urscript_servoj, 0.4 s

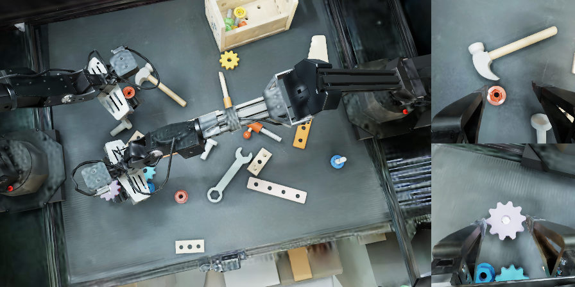R joints 3 56 -42 21 30 -27, -90 253 52, -24 70 -68, 95 31 -1, 53. L joints 24 -7 52 4 13 -3, 142 159 59, 22 -47 -86, -92 -38 -3, 59. Camera -191 1 862, 19 -3 -98, -20 -98 -1
servoj([0.0592, 0.9793, -0.7355, 0.3704, 0.5305, -0.4789]) # right
rq_move(26) # right
servoj([0.4176, -0.1186, 0.9109, 0.0756, 0.2330, -0.0440]) # left
rq_move(0) # left

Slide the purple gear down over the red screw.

servoj([0.0600, 0.9935, -0.7280, 0.3819, 0.5088, -0.4964]) # right
rq_move(72) # right
